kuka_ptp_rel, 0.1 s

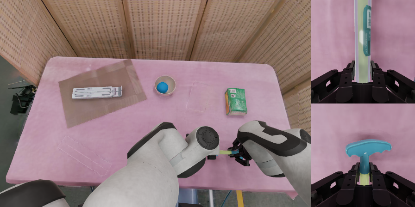R joints -1 6 -21 -153 32 147 -11, 351 -368 51, -2 28 -96, -100 -8 0, 17. L joints -54 18 4 -133 -2 151 -7, 337 -152 67, 1 0 -100, -100 -6 -1, 27. Camera 226 -7 869, 39 2 -92, 8 -100 1

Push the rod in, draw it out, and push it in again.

R: PTP_REL {A1 0.02, A2 0.05, A3 0.06, A4 -0.04, A5 0.13, A6 0.08, A7 -0.05}
R: GRIP(0.4)
L: GRIP(0.0)
